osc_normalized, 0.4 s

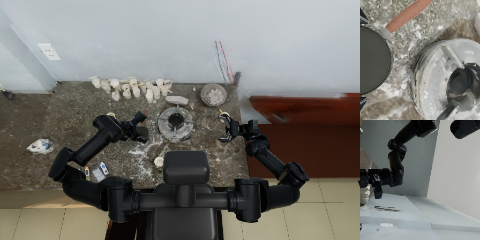R 371 -170 253, -6 94 34, 98 0 17, 106. L 407 230 82, 27 -37 -89, -75 -66 5, 94. Camera -96 18 1245, 46 0 -89, 0 -100 0

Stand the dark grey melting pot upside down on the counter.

[0.000, 0.000, 0.000, 0.000, 0.000, 0.000, -1.00, -0.001, 0.040, -0.349, 0.045, -0.024, -0.025, -0.55]
